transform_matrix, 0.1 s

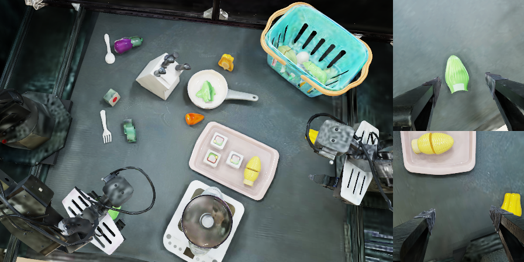R -29 -262 152, 11 34 -94, 95 -32 -1, 62. L -195 197 46, 14 -10 -98, -59 -81 0, 51. Camera -139 -1 699, 26 2 -96, 12 -99 1
right matrix: 0.302 0.948 0.106 -0.029 0.886 -0.320 0.336 -0.262 0.352 -0.008 -0.936 0.152; gripper: 0.062
left matrix: 0.793 -0.593 0.140 -0.195 -0.584 -0.805 -0.104 0.197 0.174 0.001 -0.985 0.046; gripper: 0.051

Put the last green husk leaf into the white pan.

right matrix: 0.301 0.948 0.106 -0.029 0.886 -0.319 0.335 -0.262 0.352 -0.007 -0.936 0.152
left matrix: 0.795 -0.590 0.140 -0.197 -0.583 -0.807 -0.089 0.201 0.166 -0.011 -0.986 0.036; gripper: 0.052
